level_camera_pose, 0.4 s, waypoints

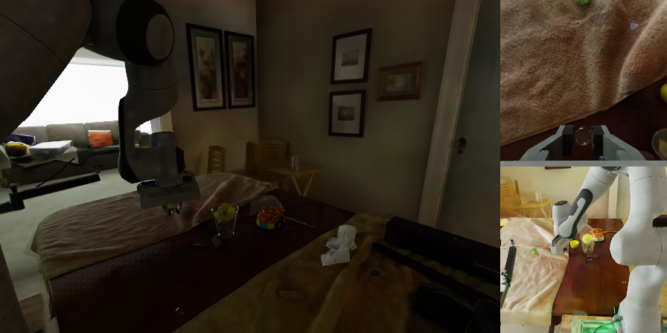R -276 391 796, 3 100 2, 94 -4 35, 17. Camera 480, 0 27 96, 100 0 0
R431598449503600502594496535017

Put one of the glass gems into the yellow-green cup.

R463600466499600500593501536013
